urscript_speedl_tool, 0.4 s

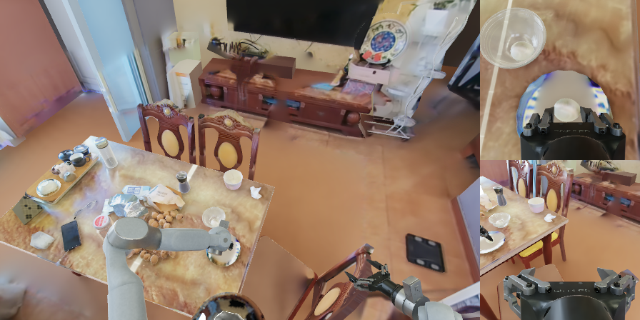R 440 962 368, -34 58 74, 91 0 42, 102. L -61 1228 565, 5 93 35, 97 3 -23, 44. Camera 1263, 1 73 68, 100 -1 0

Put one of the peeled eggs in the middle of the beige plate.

speedl(in_tool([0.000, 0.000, 0.000, 0.00, 0.00, 0.00]), a=5) # right
rq_move(0) # right
speedl(in_tool([0.000, 0.002, 0.000, 0.00, 0.00, 0.00]), a=5) # left
rq_move(157) # left
